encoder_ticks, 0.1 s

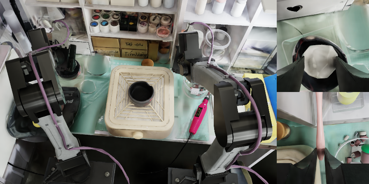R joints 15 91 54 -6 9 19, 402 -110 96, 73 4 -68, -7 -99 -13, 13. L joints 25 102 58 -4 25 25, 408 327 62, 73 -13 -68, -17 -99 0, 53. Camera -199 -4 863, 53 4 -85, 8 -100 0
2217,3087,2661,1981,2146,2259,13,2334,3208,2703,2002,2332,2333,53

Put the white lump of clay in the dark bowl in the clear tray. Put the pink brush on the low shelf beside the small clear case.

2198,3116,2667,1990,2123,2248,0,2333,3208,2690,2012,2334,2335,12
